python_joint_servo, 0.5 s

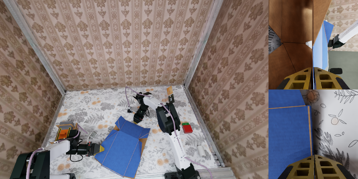R joints 22 139 111 -69 -30 -40, 373 -68 25, -29 42 -86, 79 -40 -47, 0. L joints 1 82 26 -36 72 10, 167 151 98, 1 -95 -31, -15 -31 94, 3. Camera -89 -35 896, 67 -4 -74, -7 -100 -1
right.servo_j([0.380, 2.423, 1.929, -1.199, -0.525, -0.694])
right.gripper.move(0.000)
left.servo_j([0.014, 1.425, 0.449, -0.620, 1.253, 0.178])
left.gripper.move(0.003)

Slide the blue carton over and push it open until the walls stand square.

right.servo_j([0.382, 2.430, 1.913, -1.158, -0.516, -0.690])
left.gripper.move(0.000)
